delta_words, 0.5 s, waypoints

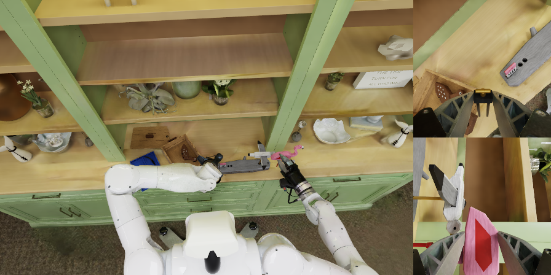R 342 1077 567, -43 3 90, -1 -100 3, 44. L -5 1110 560, 5 78 62, 76 38 -53, 23. Camera 1265, -2 84 54, 100 2 0

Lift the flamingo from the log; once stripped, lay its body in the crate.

R right 0 close 44 L right 98 down 10 away 4 tipaway 6 ccw 23 tipright 15 close 23
